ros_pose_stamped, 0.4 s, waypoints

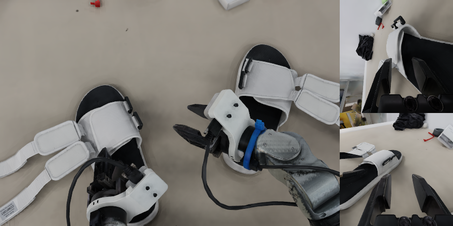R 352 -22 91, 57 75 -34, 80 -60 0, 36. L 307 102 55, 93 1 -37, -31 -50 -81, 32. Camera 83 28 661, 45 -4 -89, -8 -100 0
right_pose: {position: {x: 0.3524, y: -0.0215, z: 0.0913}, orientation: {x: -0.734, y: -0.364, z: -0.513, w: 0.257}}
right_gripper: {position: 0.0359}
left_pose: {position: {x: 0.3074, y: 0.1020, z: 0.0550}, orientation: {x: -0.717, y: 0.412, z: -0.484, w: 0.286}}
left_gripper: {position: 0.0318}

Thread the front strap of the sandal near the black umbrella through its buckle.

right_pose: {position: {x: 0.3523, y: -0.0216, z: 0.0911}, orientation: {x: -0.735, y: -0.363, z: -0.512, w: 0.258}}
right_gripper: {position: 0.0348}
left_pose: {position: {x: 0.2941, y: 0.0969, z: 0.0788}, orientation: {x: -0.710, y: 0.411, z: -0.493, w: 0.288}}
left_gripper: {position: 0.0317}
